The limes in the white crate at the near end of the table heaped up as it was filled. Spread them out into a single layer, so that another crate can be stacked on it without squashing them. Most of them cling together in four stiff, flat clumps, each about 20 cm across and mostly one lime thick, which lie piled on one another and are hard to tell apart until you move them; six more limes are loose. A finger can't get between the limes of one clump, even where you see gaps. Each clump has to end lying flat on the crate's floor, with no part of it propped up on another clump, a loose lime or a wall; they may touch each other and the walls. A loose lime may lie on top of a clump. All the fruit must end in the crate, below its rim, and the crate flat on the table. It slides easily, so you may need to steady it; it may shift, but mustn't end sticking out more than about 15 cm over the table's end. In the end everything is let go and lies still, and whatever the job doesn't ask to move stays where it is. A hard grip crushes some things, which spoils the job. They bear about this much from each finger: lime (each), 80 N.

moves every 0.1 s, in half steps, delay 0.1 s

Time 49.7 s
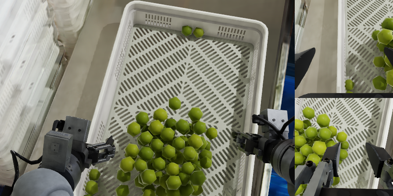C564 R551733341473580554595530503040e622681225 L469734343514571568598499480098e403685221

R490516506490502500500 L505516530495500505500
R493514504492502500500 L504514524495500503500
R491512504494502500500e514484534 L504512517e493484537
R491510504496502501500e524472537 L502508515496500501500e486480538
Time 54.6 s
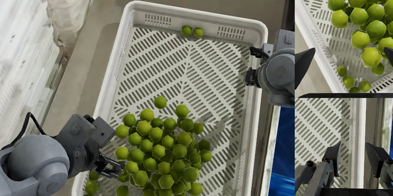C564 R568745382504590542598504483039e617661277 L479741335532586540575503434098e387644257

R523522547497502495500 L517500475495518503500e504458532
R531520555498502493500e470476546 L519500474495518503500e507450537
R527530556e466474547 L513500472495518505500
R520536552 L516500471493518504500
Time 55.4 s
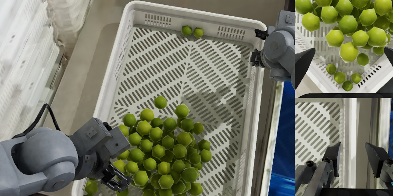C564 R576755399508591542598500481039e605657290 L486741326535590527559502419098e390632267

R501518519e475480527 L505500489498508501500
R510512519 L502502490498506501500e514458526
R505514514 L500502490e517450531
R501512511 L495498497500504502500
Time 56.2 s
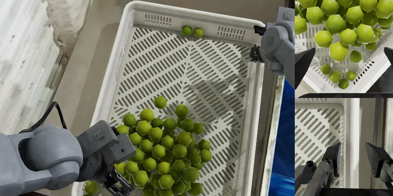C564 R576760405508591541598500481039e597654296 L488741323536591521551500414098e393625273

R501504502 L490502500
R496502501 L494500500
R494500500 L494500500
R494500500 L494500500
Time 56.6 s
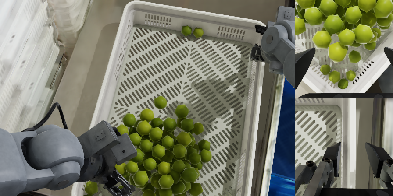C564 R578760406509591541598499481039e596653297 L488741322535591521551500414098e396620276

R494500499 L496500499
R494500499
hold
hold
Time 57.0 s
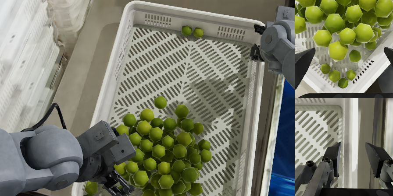C564 R577760406509591541598499481039e596653297 L488741322535591521551500414098e396620276

hold
R498500500500500500461 L499530498
R500502500500500500461 L496560493
R500502500500500500474 L492560490
R502500500500500500490 L496558499
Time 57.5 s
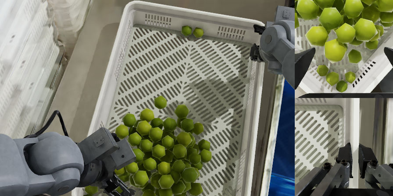C564 R577760406508591541598499482011e596653297 L488748321535591521551500414098e397623277

R502500500500500500490 L500566506e526532521
R500500500500500500490e500486506 L496554501e521522516
Re500484508 L495546503
R502502500 L502550509
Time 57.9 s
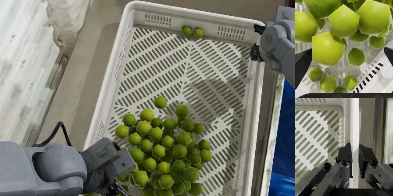C564 R577760406508591541598500481011e596652297 L488759321535591521551500414098e401629280

L509542504500502498500
L513524507503502497500
L522508510503500495500
L529502507503500495500
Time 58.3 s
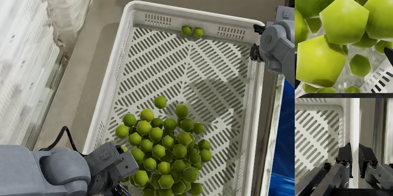C564 R577760406508591541598499482011e596652298 L490765322537590522551500414098e404634281

Re500484508 L536496528510500484500
Re500482508 L543494544515500475500e492536483
L544492563514498479500e504536493
L547490576512498484500
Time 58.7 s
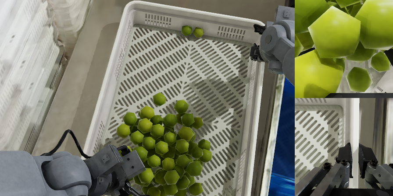C564 R577760406508591541598500482011e596650299 L498766325548584526550498413099e404638281

L548486578513500489500
L548490572508500494500
L551494568
L551496568
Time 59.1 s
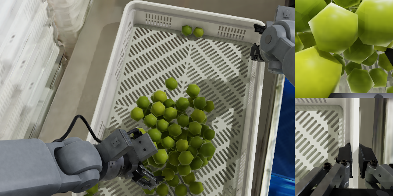C564 R577760407508591542598499481011e596650299 L507765337553579530550499413099e410643284

Re500486506 L549498566e545526518
Re500484508 L548500564e546530516
L545504561
L542504556
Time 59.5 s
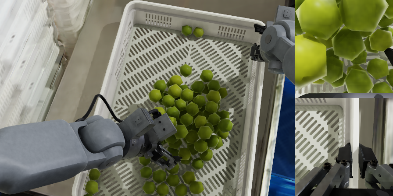C564 R577760407508591542598499481011e595648300 L518764349553579530550500413099e420647288

L539502551
L532502543
L528500536
L516500525e517518498
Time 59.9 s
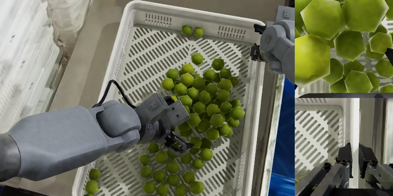C564 R577760407508591542598499482011e595648300 L525765357553579530550500413099e429649291

L511500523e511520497
Re498486508 L509500523
Re498484508 L506498524
L504498524
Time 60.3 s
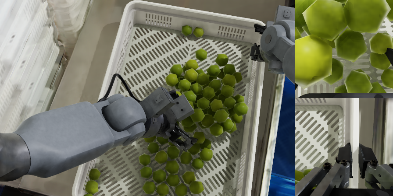C564 R577760407508591542598500481011e595647300 L527766361553579530550499413099e432652291

L502498523
L502498525
L502498525
L500498523e505516495
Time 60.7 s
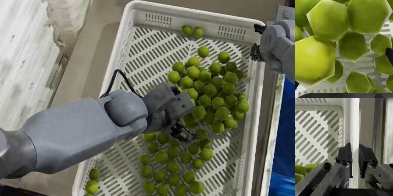C564 R577760407508591542598499481011e595646300 L527766364553579530550500413098e434652292

L506496508e500514494
L506496501
L504498501
L504498499
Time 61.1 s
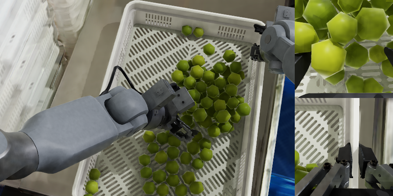C564 R577760407508591542598499481011e595646301 L527766366553579531550500414098e434654291

L504498499
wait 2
L472496497500498498460
L443492496503496497460
L443496498502494499460
L456498518500494498460
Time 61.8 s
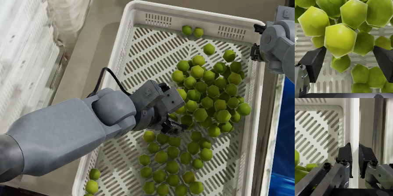C564 R577760407508591542598499481011e595646301 L520765366554578533552500415063e429653290

L459496539501496496460
L445498554502492499460e492512490
L451510562501494502470e516520496
L470524563500496500484
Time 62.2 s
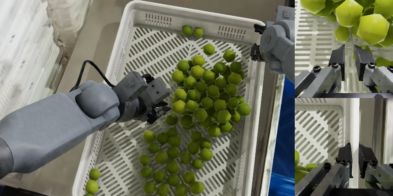C564 R577760407508591542598499481011e595646301 L513764373554576535554500416008e427654289

L479520552
L491528543
L514534536
L516526520
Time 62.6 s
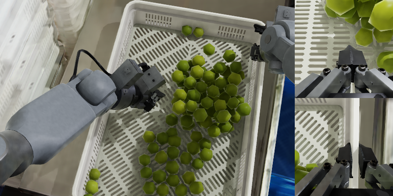C564 R577760407508591542598499481011e595646301 L513768382555576536555500416000e436658290

L505518512
L511512505
L530510497
L515508500
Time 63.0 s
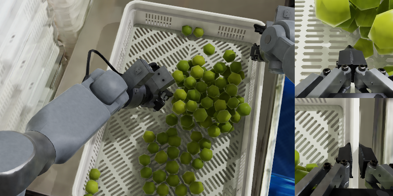C564 R577760407508591542598499481011e595646301 L519770384554576536555500417000e445661290

L506504501
L508502500
L514502495e506514493
L518502494e506514493
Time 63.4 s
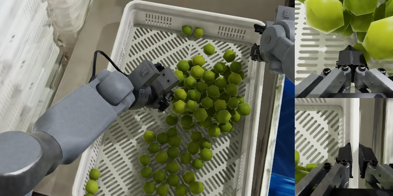C564 R577760407508591542598499481011e595646301 L520771384553576536556501417000e447662290

L522500493
L527500492
L529500491
L525500490
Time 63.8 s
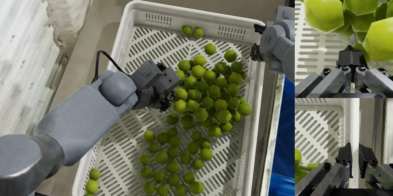C564 R577760407508591542598499481011e595646301 L521771384552577537557502418000e447663290

L519500488
L519500488
L519500488
L519500488
L519500488
L519500488
L519500488
L526500486
L533500484
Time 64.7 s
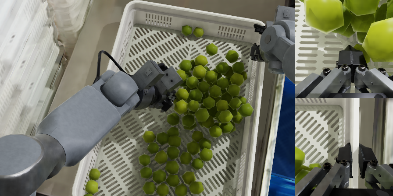C564 R577760407508591542598499481011e595646301 L522771384552577538557502418000e448663290

L537500483
L538500481
L540500479
L541500477
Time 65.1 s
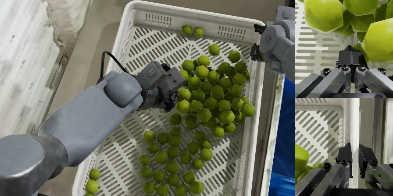C564 R577760407508591542598499481011e595646301 L523771384552577538557502418000e448663290

L541500477
L536502478497504497500
L534500480497506497500
L534500480497506495500
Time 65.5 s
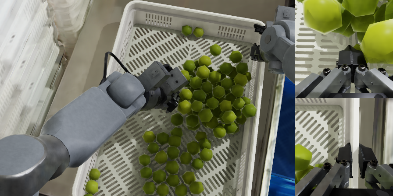C564 R577760407508591542598499481011e595646301 L524771384551577538558503418000e449663290

L532500479497506495500
L532500479497504495500
L532500479497504497500
L532500479497504497500
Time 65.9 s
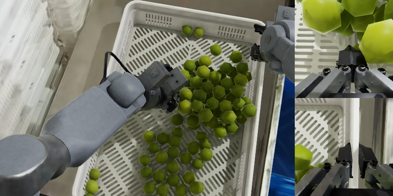C564 R577760407508591542598499481011e595646301 L525771384551577538557502418000e449663290

L532500479497506495500
L532500479499506496500
L532500479499504496500
L532500479497504497500
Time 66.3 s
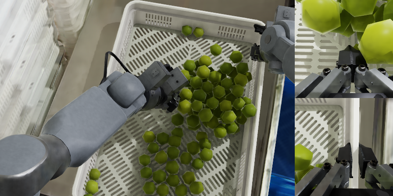C564 R577760407508591542598499481011e595646301 L525771384551577538557502418000e449663290

L530500479497504497500
L530500479497506495500
L530500481497506495500
L530500481497504495500
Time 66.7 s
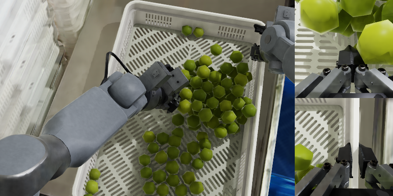C564 R577760407508591542598499481011e595646301 L525771384551577538557502418000e449663290

L527500482
L527500482
L527500482
L527500482
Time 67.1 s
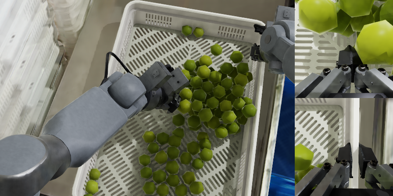C564 R577760407508591542598499481011e595646301 L525771384551577538557502418000e448663290

R501500494498500501519 L497496481497502497500
R504502493498500501519 L468494482496500499500
R506502493498500501516 L445492488498496501500
R513500491498502501505 L437488480497492503500
R514502485496502501500 L444484459497492505500
